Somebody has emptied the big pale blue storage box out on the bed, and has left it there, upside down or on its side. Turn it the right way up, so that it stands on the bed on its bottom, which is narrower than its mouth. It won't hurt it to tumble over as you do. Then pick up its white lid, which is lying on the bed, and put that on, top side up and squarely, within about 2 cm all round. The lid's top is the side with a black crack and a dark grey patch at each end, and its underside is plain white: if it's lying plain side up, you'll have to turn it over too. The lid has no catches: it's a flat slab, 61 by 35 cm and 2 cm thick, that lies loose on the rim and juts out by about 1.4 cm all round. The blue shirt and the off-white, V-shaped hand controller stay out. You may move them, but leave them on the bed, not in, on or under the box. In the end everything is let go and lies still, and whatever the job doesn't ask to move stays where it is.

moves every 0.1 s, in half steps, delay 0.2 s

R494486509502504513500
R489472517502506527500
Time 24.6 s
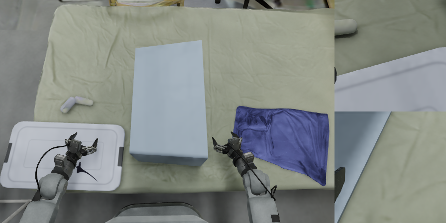C570 R578781323477558578596500528101e595717176 L414779321519557580597502476101e388706174

R485454527502508541489
R484442534502512552489
R484438537498510557485
R484440537497508558491
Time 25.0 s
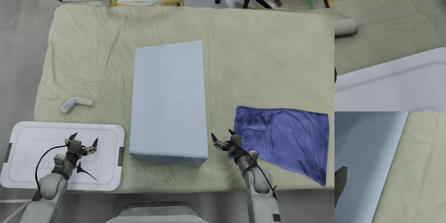C570 R574773328466549581593528522092e592720178 L414779321519557580597502476101e388706174

R485438541494506558487e508516541
R482440538490502560491e521508545
R484442537487498557487
R481442537484498560491
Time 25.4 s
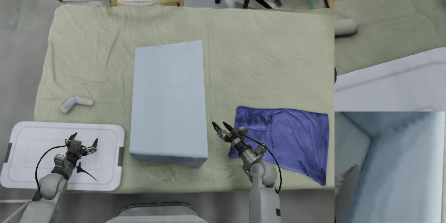C570 R569761334452536580575563517079e591724184 L414779321519557580597502476101e388706174

R484438540481496560488e584462551
R481448537478492557492e614434557
R470454540475488549489
R457456545475488543492
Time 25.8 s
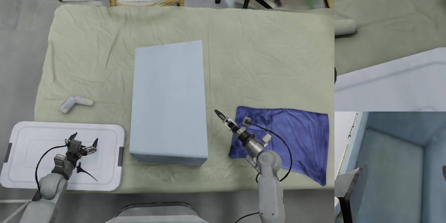C570 R564744343435516575533594508063e602720197 L414779321519557580597502476101e388706174

R453458546488492524495e548464566
R454476542496496504500e528476552
R471490522
R487494504
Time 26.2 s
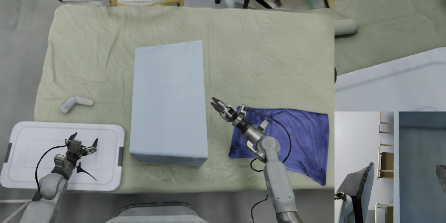C570 R556737351429511570513599498056e614712208 L414779321519557580597502476101e388706174

hold
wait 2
R482502519500500500494
R462504536500500500494
R451502545501500501487e497504550
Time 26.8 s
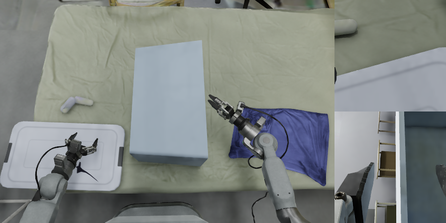C570 R553737354429511569514599498054e615712213 L414779321519557580597502476101e388706174

R453504546500500500490e502494555
R457508539499498499485
R464504535500500500489
R482502522500500500461e500496525
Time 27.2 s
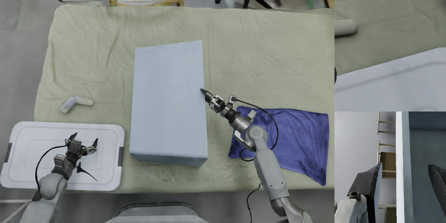C570 R543737362429511569514599498039e614713220 L414779321519557580597502476101e388706174

R496500507500500500466e510488513
R501502501501500499480
R500500500501500501495
hold
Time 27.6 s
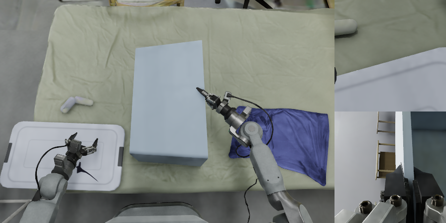C570 R541738365429512569514599498006e613714224 L414779321519557580597502476101e388706174

R500498500500500500495
R496474501500500494495
R493448502500500486495
R492418500502500472495e550440509
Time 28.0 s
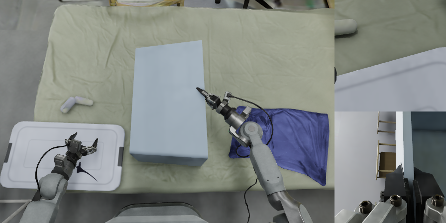C570 R541737365429513569515599497006e615711225 L414779321519557580597502476101e388706174

R494400503504500462495e555424517
R486402503505498460494
R477410500504498462495
R472424500504498462495
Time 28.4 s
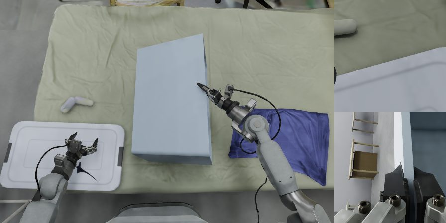C570 R540723365434531569539592496006e622702228 L414779321519557580597502476101e388706174

R470428502506498462495
R463434503506496465495
R455432504505494466495e490478571
R451438514505486472495e484476579
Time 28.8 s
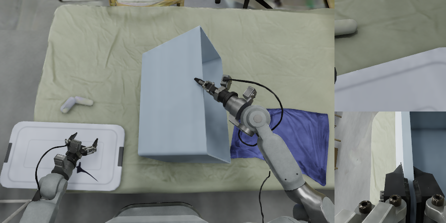C570 R535714365445549568564577496006e623696237 L414779321519557580597502476101e388706174

R448442522508476474495
R462452539510472487495
R481464548507470496495
R495474551504472499496e518404551
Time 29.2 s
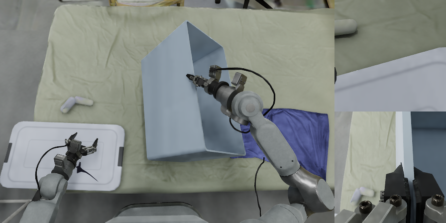C570 R526708367445558560577563509006e621690251 L414779321519557580597502476101e388706174

R497476550506472500495e536338552
R504474548506470497496
R508480552504470496496e491324564
R512480551506470494496e469340564
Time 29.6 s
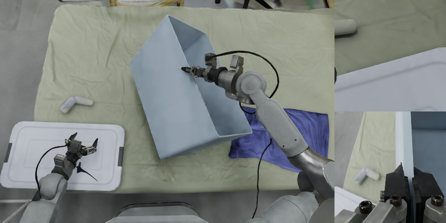C570 R522708373434558548574563525006e621674260 L414779321519557580597502476101e388706174

R512476551507472496496e447362566
R518474539506488497496
R517474528
R506476514
